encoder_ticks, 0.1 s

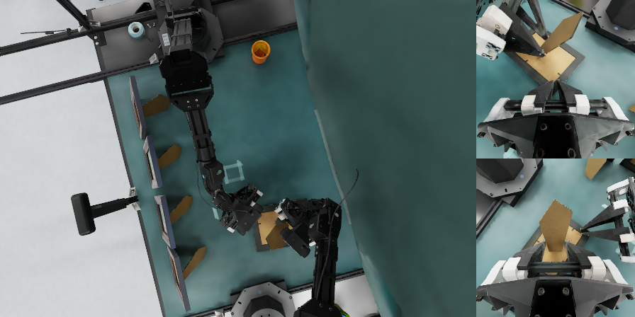R joints -37 21 19 14 85 -164, 128 -210 52, -54 -28 -79, -51 86 4, 45. L joints -4 43 -10 62 33 -89, 51 -156 27, 44 -60 -67, -80 -60 1, 7. Camera 36 2 940, 1 4 -100, 97 -26 0
1629,2284,2259,2212,3014,185,45,1999,2535,1932,2759,2425,1040,7

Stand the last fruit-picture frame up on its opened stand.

1626,2285,2243,2209,3026,180,0,1998,2543,1946,2744,2430,1048,6
